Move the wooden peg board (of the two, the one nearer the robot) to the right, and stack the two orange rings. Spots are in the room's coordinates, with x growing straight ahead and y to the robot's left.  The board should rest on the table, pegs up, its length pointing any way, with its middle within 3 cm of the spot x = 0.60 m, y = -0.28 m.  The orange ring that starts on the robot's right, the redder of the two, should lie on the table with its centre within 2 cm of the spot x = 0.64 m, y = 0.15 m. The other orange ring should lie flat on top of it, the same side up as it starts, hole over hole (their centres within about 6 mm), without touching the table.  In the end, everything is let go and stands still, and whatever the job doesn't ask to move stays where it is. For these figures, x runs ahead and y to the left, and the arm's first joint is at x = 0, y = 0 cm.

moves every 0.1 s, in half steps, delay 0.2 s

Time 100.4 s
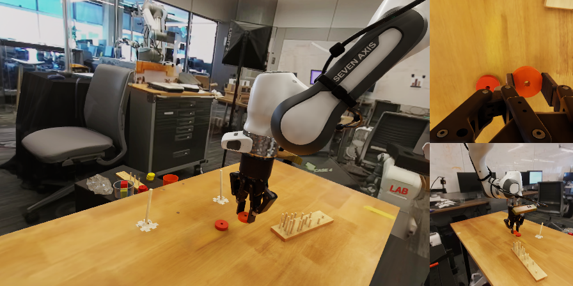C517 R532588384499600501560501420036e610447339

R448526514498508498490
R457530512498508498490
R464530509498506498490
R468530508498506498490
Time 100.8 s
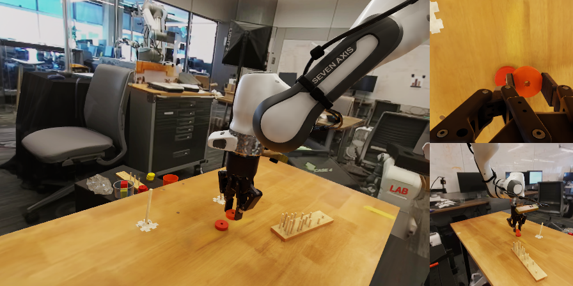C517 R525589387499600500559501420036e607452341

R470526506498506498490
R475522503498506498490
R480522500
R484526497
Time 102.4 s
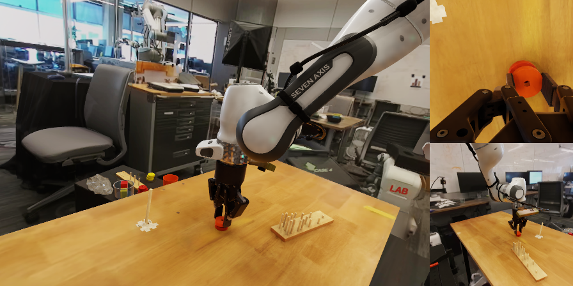C517 R519596388500600499557499418036e602459343

hold
hold
hold
hold
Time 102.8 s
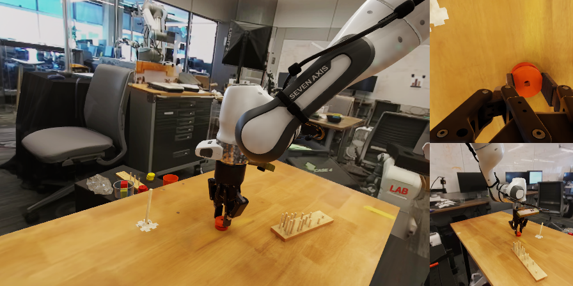C517 R519596389500600499557499418036e601460343

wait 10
R500498498500500500526
R500498498500500500526
R500498498500500500526
R500498498500500500518
R500498498500500500510
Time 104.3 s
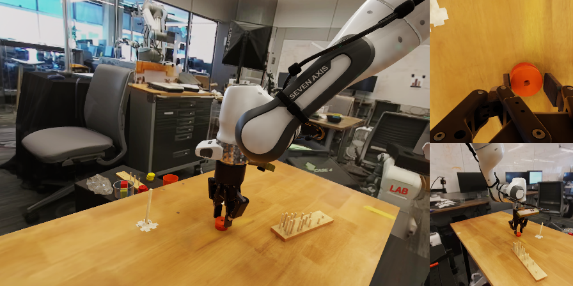C517 R519596389500600499557499418047e601460343

hold
hold
hold
hold
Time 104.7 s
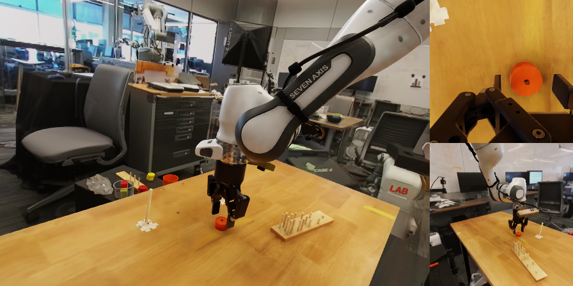C517 R519596389500600499557499418061e602459342

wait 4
R500488500
R500476500
R518448503
R536426505
R563432510500502500511
R587444513500502502511
R601462514498502502509
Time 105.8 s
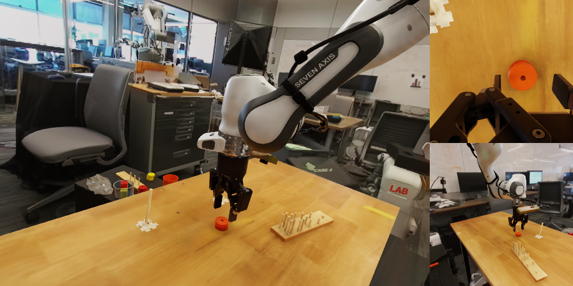C517 R521590390501600500557500418063e604455341

R605480514498500502508
R601490516499498504507
R597496515501498506507
R595498514501498506507
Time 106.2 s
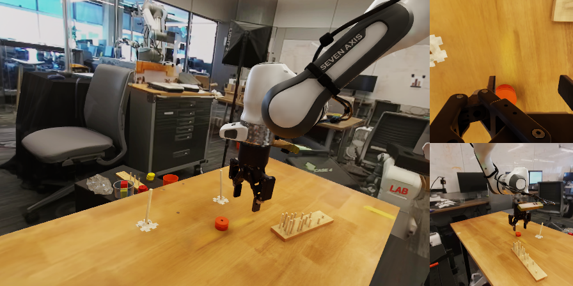C517 R535584392502600499554498416077e612447340

R595496516501498506507
R592494518501498504505
R592494520503498505500
R591492522503498507500
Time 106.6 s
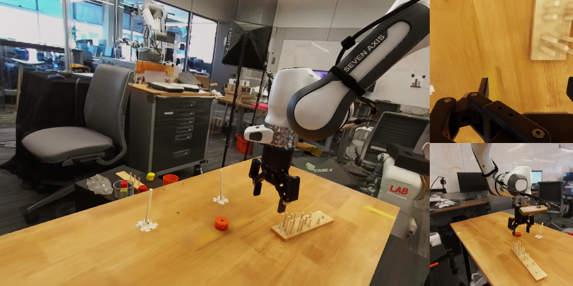C517 R550584394502600498553497415087e618442340

R588494521503496507500
R564492519503496507500
R553494519505496505500
R543494519505496505500
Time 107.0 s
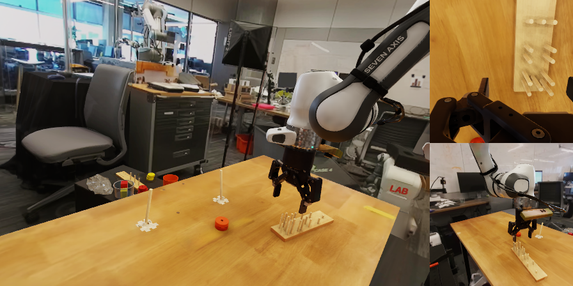C517 R564584396502600498552497415087e624438340

R537496517505496505500
R535496519503498505500
R529496520503498505500
R522494521503496505500
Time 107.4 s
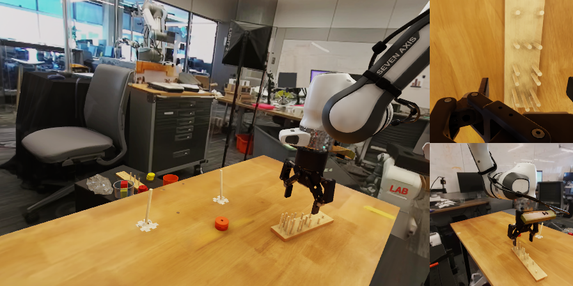C517 R572584396502600498552497415087e628436339

R512494521505496505500
R510496520505496505500
R510500520505496505500
R513502519503496505500
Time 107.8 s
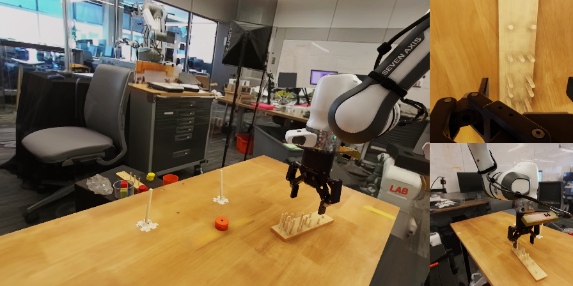C517 R576584397502600498552497414087e629435339

R514504521503496505500
R508500520505496505500
R502498521505496505500
R498498520505496505500
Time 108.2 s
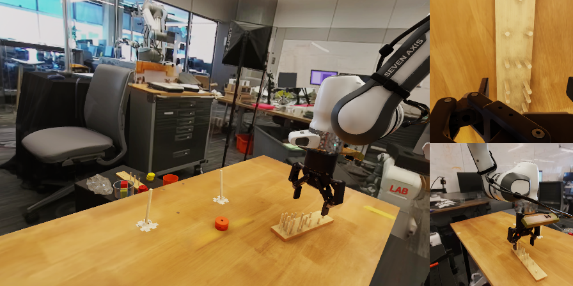C517 R578585397502600497552497414087e630435339

R496496520505496505500
R496496520503496505500
R497496518503496505500
R497496516
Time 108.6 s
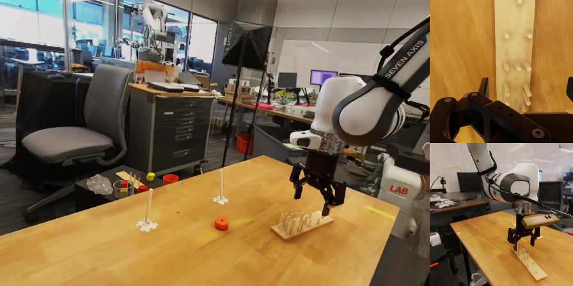C517 R579585397502600498552497414087e630435339

R498498512
R497498507
R497500504
hold
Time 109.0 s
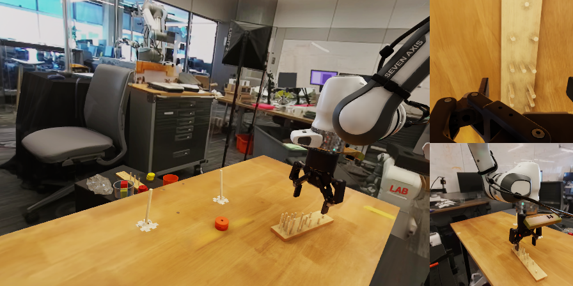C517 R579585399500600499553499415087e630435339

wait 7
R498512500
R498524500
R498544500
R496558499
R496564501
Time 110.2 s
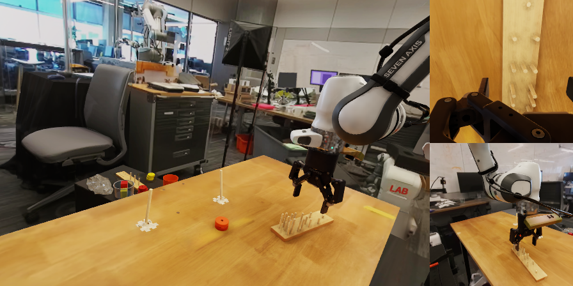C517 R579585399500600499553499415087e630436340

R495552505
R495546507
R494538509
R495534507
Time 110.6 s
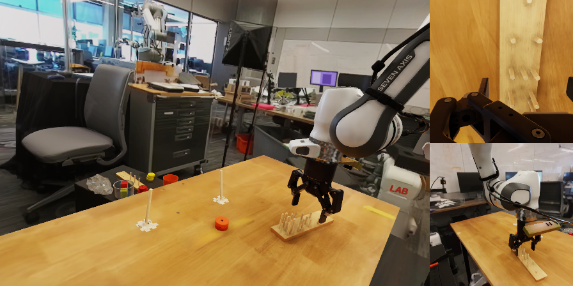C517 R579592398500600498553499415087e628439343

R497532507
R497532506
R497532506
R497532506
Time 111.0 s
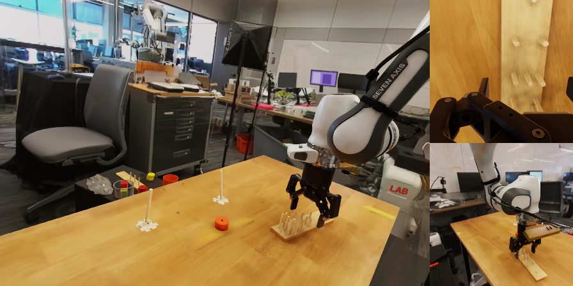C517 R578596399499600498553499415087e626441346

R497528506
R497522506
R497516506
R497512506
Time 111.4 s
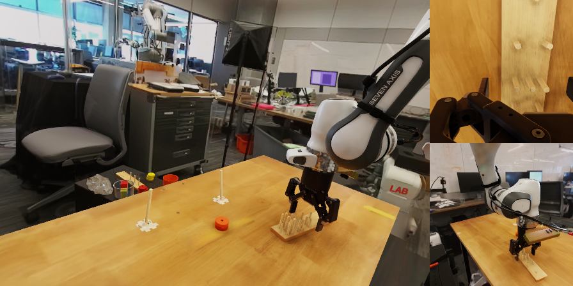C517 R578599399499600498552499415087e625443347

R497510504
R497510504
R500508502
R500504502
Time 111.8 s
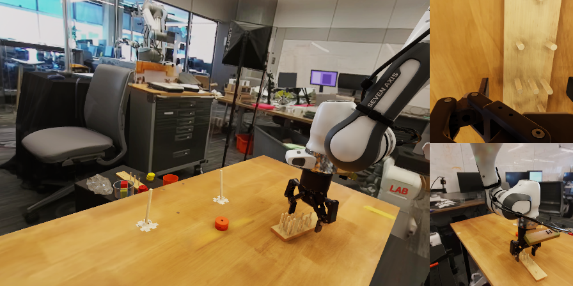C517 R578600399499600498553499415087e625444348

hold
hold
hold
hold
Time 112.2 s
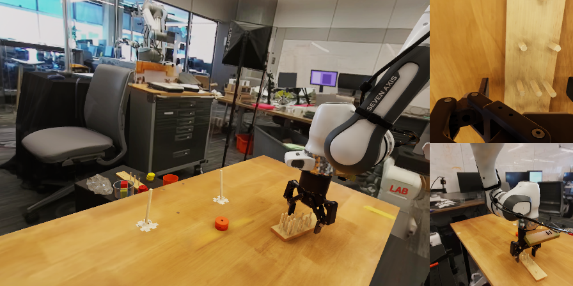C517 R578601399500600499553499416087e624444348

hold
R500498498500502500460
R500498498500502500460
R500498498500500500460
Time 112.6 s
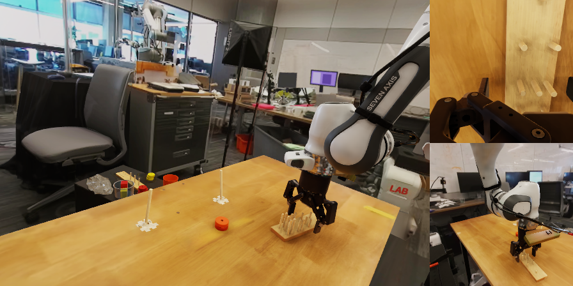C517 R578600400500600499553499415086e624444348

R500498498500500500460
R502498498500500500460
R502498498500500500460
R502498498500500500460
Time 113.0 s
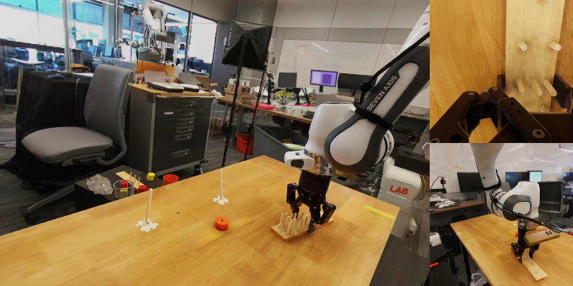C517 R578600400500600499553499415055e624444348

R502498498500500500460
R502498498500500500460
hold
hold
